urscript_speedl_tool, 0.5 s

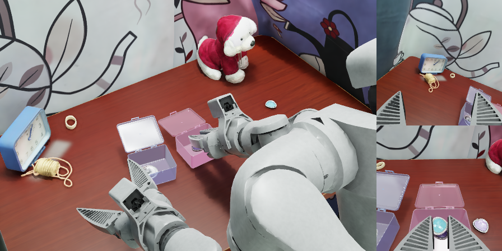R 24 956 997, -42 62 66, 85 0 53, 25. L -154 823 717, -54 35 76, 69 -33 64, 119. Base. Camera 1004, 0 68 74, 100 0 0

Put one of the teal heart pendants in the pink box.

speedl(in_tool([-0.012, 0.002, 0.013, -0.01, -0.04, -0.01]), a=5) # right
rq_move(255) # right
speedl(in_tool([0.000, 0.000, 0.000, 0.00, 0.00, 0.00]), a=5) # left
rq_move(2) # left
set_base([0.000, 0.000, 0.000])
